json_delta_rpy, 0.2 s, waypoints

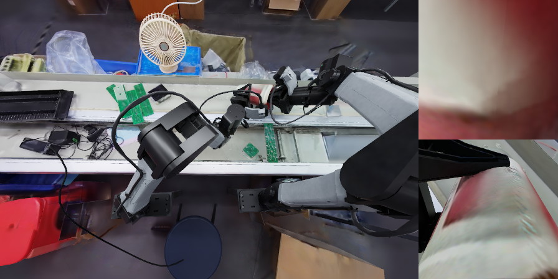R 367 -249 126, 43 60 -68, 81 -58 1, 8. L 408 -195 96, 83 -56 -2, -27 -37 -89, 73. Camera 63 -1 559, 31 -4 -95, -4 -100 3

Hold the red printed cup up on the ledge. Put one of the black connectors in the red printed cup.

{"right": {"position": {"x": 8.2, "y": 2.6, "z": -10.6}, "rotation": {"roll": 0.0, "pitch": 0.3, "yaw": -0.6}, "grip": 0.00}, "left": {"position": {"x": 0.4, "y": -0.4, "z": -0.6}, "rotation": {"roll": 0.0, "pitch": 0.1, "yaw": 0.0}, "grip": 0.62}}
